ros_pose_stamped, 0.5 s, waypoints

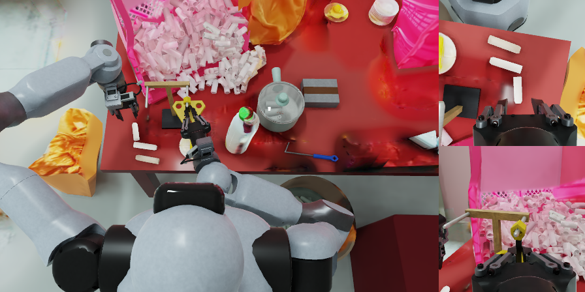R 487 55 185, 92 28 -27, 29 -96 1, 11. L 476 256 115, -6 -1 -100, -19 98 0, 42. Camera -39 -33 1208, 36 -1 -93, 0 -100 1
right_pose: {position: {x: 0.4866, y: 0.0554, z: 0.1849}, orientation: {x: -0.786, y: -0.119, z: -0.600, w: 0.086}}
right_gripper: {position: 0.0107}
left_pose: {position: {x: 0.4760, y: 0.2564, z: 0.1147}, orientation: {x: 0.096, y: -0.995, z: 0.001, w: 0.033}}
left_gripper: {position: 0.0421}

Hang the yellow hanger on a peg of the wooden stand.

right_pose: {position: {x: 0.4866, y: 0.0561, z: 0.1855}, orientation: {x: -0.786, y: -0.117, z: -0.601, w: 0.086}}
right_gripper: {position: 0.0316}
left_pose: {position: {x: 0.4760, y: 0.2566, z: 0.1148}, orientation: {x: 0.096, y: -0.995, z: 0.001, w: 0.033}}
left_gripper: {position: 0.0416}
